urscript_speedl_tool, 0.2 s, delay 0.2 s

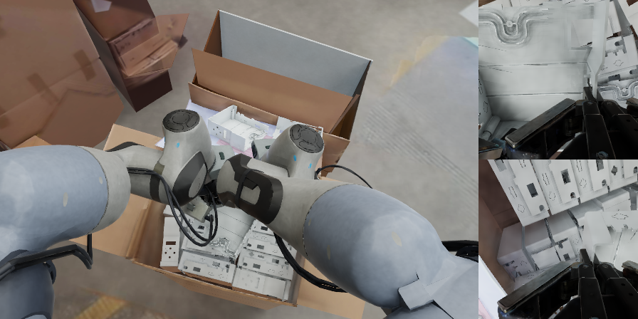R 25 880 282, -28 96 -5, -50 -20 -84, 3. L -77 887 279, 9 98 -17, -86 16 48, 3. Camera 1148, 0 91 42, 100 0 0

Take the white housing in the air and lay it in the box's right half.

speedl(in_tool([0.003, 0.000, 0.001, 0.00, 0.00, 0.00]), a=5) # right
rq_move(255) # right
speedl(in_tool([0.000, -0.001, -0.037, 0.00, 0.00, 0.00]), a=5) # left
rq_move(184) # left
